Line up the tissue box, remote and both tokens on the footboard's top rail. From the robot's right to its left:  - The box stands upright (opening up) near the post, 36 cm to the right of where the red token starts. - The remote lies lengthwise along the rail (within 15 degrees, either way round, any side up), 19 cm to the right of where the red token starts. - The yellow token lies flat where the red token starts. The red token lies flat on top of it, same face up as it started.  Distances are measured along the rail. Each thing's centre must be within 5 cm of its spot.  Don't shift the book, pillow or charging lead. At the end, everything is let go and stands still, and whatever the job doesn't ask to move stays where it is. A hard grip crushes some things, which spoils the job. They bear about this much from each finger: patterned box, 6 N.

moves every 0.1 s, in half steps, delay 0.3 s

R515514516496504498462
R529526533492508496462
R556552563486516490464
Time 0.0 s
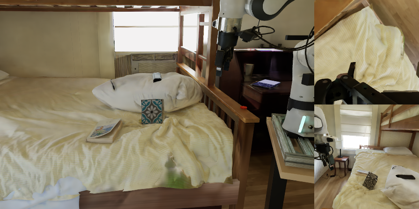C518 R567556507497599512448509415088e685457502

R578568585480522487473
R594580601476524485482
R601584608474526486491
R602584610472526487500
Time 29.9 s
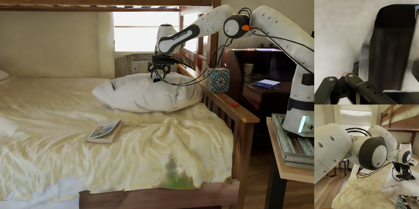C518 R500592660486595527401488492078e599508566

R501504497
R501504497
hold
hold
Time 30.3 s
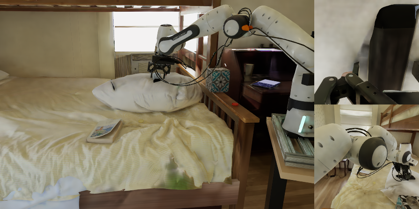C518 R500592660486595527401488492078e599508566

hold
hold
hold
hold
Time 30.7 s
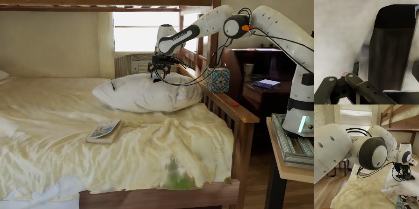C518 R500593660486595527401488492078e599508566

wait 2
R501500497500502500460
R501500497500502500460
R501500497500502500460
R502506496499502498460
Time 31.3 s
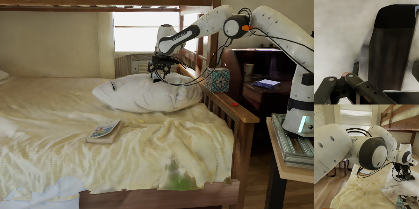C518 R500593660486595527401488492077e599508566

R503508498499502498460
R503508498499502498460
R508484490499502498460
R511462483499502498460
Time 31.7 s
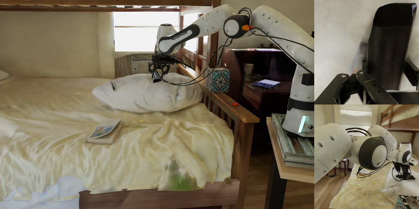C518 R500592660486595528401487492057e599508566

R523438458
R537416437
R564416398498500497490
R591422365
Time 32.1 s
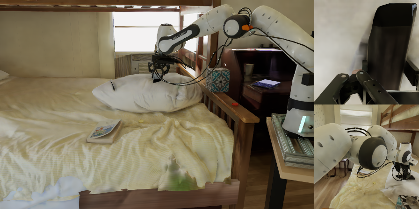C518 R499591659485595527401487492057e600506565

R621440343497502495490
R645456332496504493490
R677480332493504490490
R698500335495504489490
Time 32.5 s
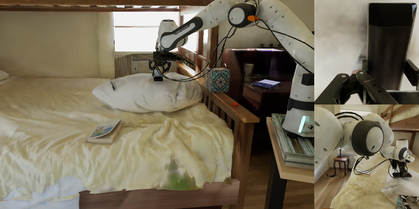C518 R501585648483595526402485489057e603493559

R706508344495502489490
R700500353497502492490
R690484360
R681476363501502497490
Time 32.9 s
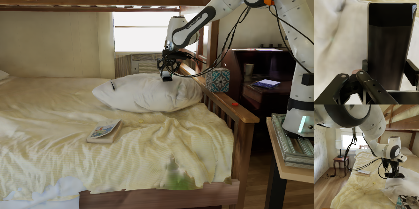C518 R516583627485596522401487489057e614474548

R678476363
R673476366502500499490
R668478388500500500490
R664480408
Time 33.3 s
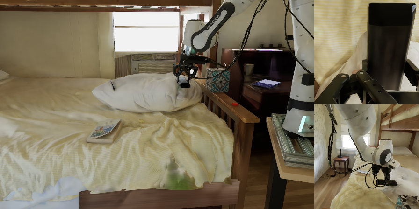C518 R540587608488597519401490489057e628462539

R659484443
R652490469
R646494496505498504490
R641498514507496503490
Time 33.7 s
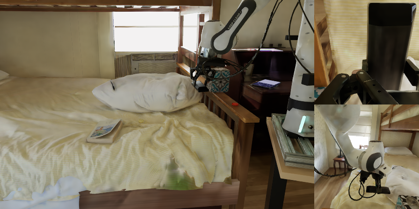C518 R561589593489598517401491490057e643455529

R628504523507496503490
R615510525506496501490
R584522518504496502490
R558532512504494502490
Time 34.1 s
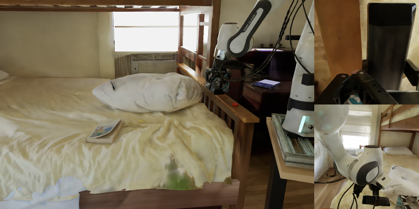C518 R582592592489598517401490491057e654453525

R532532508506494501490
R515532504504496499490
R507520507
R503506508
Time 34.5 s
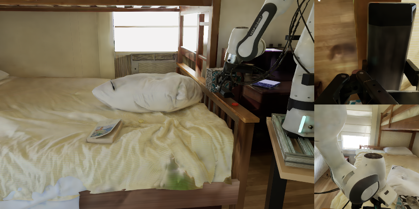C518 R594598594488598517401490491057e656453526

R501496509
R501488509
R501488509
R501488509
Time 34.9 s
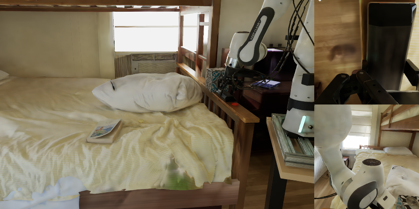C518 R595602594488598517401490490057e652453529

R500488507
R499488506
R497490502
R497492499
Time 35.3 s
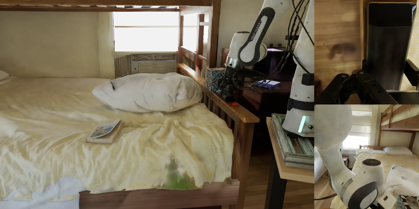C518 R596602594488598518401490489057e652453529

R498494497
R499496496
R501498494
R504500495
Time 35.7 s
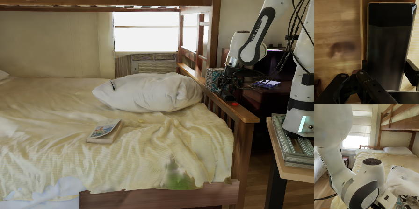C518 R595601595488597519401490489057e653453529

R504502495
R507502496
R504502495
R505500497
R503500498
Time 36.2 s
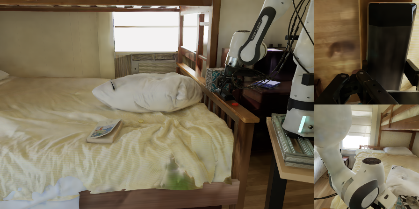C518 R595601595488597519401490489057e653453529

hold
hold
hold
hold
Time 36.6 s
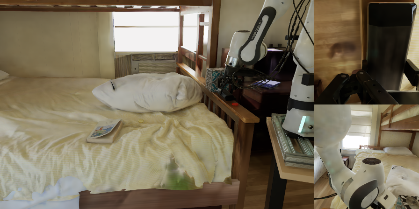C518 R596601595488597519401490489057e653453529

hold
R498506501
R497512502
R497516502
R495520503500502500490
R496520505501502502519
R494518506501502502520
R493516507501502502520
R492514506501500502514
R492488506501500502505
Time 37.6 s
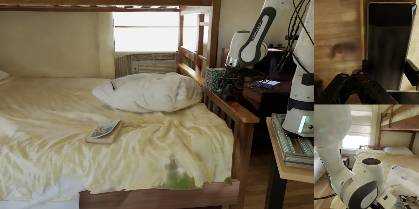C518 R596601594489598518401491490059e653453529

R493460504
R464428500497504502474
R438402493491508501474
R387430486484516501477
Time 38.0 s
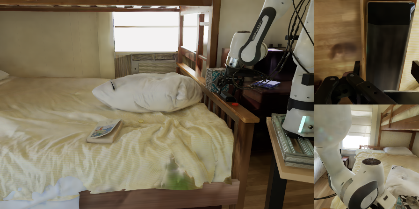C518 R596601595489598519401490490076e654453528

R348468476479520502486
R322512474474522500495
R311544476472524497500
R308562486471526495500
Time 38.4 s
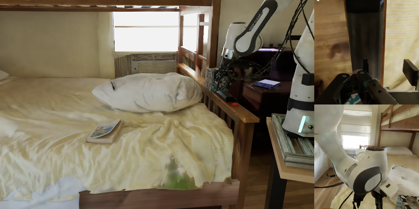C518 R587590595488598517401489495052e657452524

R304570491471526493500
R302572495470526494500
R299572494470526494500
R299576494471526495500
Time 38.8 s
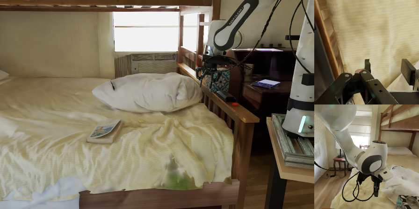C518 R563590590487599506401487507050e644455529

R300580496471526495500
R302590495473524496500
R303596496478520496500
R307606498483514497500
